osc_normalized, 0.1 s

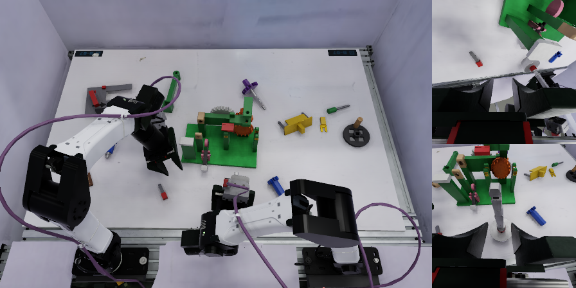R 171 -25 103, 95 -15 -28, -17 -99 -2, 52. L 239 146 106, -3 -33 -94, 25 -92 32, 42. Camera -155 3 955, 48 2 -88, 0 -100 -2

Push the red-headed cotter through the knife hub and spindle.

[-0.009, 0.004, 0.003, -0.003, 0.001, 0.011, -0.24, -0.006, 0.058, -0.046, 0.080, 0.027, 0.053, 0.05]
